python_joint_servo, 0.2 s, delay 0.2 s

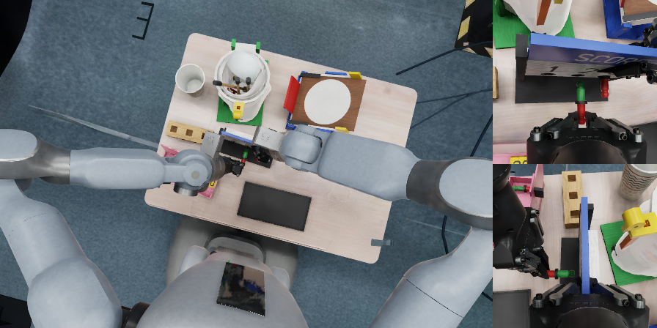R joints 36 73 -107 100 81 -21 -4, 378 43 120, 2 37 -93, 100 -6 0, 8. L joints 3 -38 74 -116 -124 9 -43, 316 62 78, 17 -35 -92, -8 -94 34, 11. Camera 273 36 1138, 4 1 -100, 26 -97 0
right.servo_j([0.629, 1.270, -1.862, 1.738, 1.410, -0.372, -0.064])
right.gripper.move(0.008)
left.servo_j([0.046, -0.667, 1.284, -2.019, -2.170, 0.153, -0.745])
left.gripper.move(0.011)

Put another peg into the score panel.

right.servo_j([0.626, 1.275, -1.864, 1.743, 1.409, -0.375, -0.065])
right.gripper.move(0.000)
left.servo_j([0.055, -0.668, 1.276, -2.006, -2.184, 0.141, -0.742])
left.gripper.move(0.000)
